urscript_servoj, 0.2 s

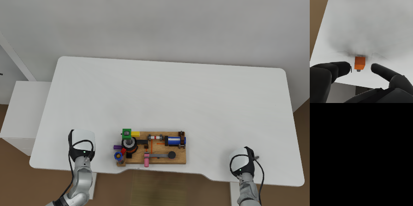R joints -21 -68 88 30 -31 23 -34, 301 -421 31, 28 -54 -79, 87 49 -3, 34, tips -11 87 192, -12 137 196, -17 98 120, -37 101 116, -58 103 121. L joints -10 78 -33 -42 67 44 -51, 336 249 169, 34 37 -86, 94 -17 30, 34, tips -6 79 199, -5 128 203, 5 92 124, 26 97 121, 46 101 126. Camera -3 -30 1193, 45 0 -89, 0 -100 0
servoj([-0.3585, -1.1841, 1.5371, 0.5163, -0.5364, 0.4025, -0.5862]) # right
rq_move(167) # right
set_thumb([-0.011, 0.087, 0.192]) # right
set_index([-0.012, 0.137, 0.196]) # right
set_middle([-0.017, 0.098, 0.120]) # right
set_ring([-0.037, 0.101, 0.116]) # right
set_little([-0.058, 0.103, 0.121]) # right
servoj([-0.1766, 1.3635, -0.5801, -0.7369, 1.1640, 0.7729, -0.8945]) # left
rq_move(169) # left
set_thumb([-0.006, 0.079, 0.199]) # left
set_index([-0.005, 0.128, 0.203]) # left
set_middle([0.005, 0.092, 0.124]) # left
set_ring([0.026, 0.097, 0.121]) # left
set_little([0.046, 0.101, 0.126]) # left

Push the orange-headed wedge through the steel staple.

servoj([-0.3604, -1.0909, 1.5363, 0.7428, -0.5118, 0.2965, -0.6443]) # right
rq_move(149) # right
rq_move(157) # left
